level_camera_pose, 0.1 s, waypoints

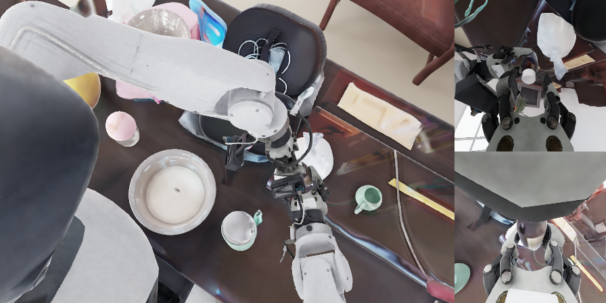R 179 815 216, -3 35 94, 90 -40 18, 48. L 146 746 228, 42 88 -20, 9 18 98, 49. Camera 1007, 0 95 32, 100 0 0
R545704304497535594590460518048 L537687307542588480509518598049

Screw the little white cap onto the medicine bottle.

R544712299494532595592466518007 L536685307542588480509518598049
